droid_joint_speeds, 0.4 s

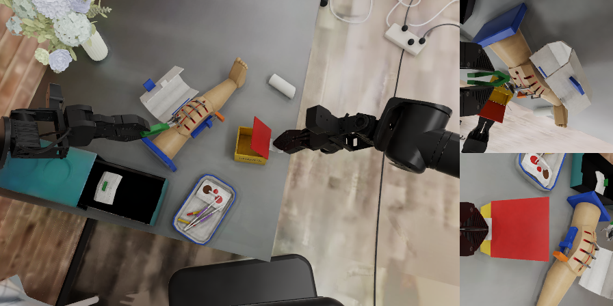R joints -105 -64 126 -111 -65 17 27, 452 -131 77, 16 63 -76, 97 -25 0, 0. L joints -118 55 -141 -69 166 65 -6, 496 215 172, 10 -79 -60, 24 -57 79, 20. Camera 190 35 901, 29 -3 -96, -11 -99 0

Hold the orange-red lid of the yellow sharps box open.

[0.02, 0.01, 0.00, 0.02, 0.00, -0.02, -0.01, 1.00, 0.00, 0.00, 0.00, 0.00, 0.00, 0.00, 0.00, 1.00]
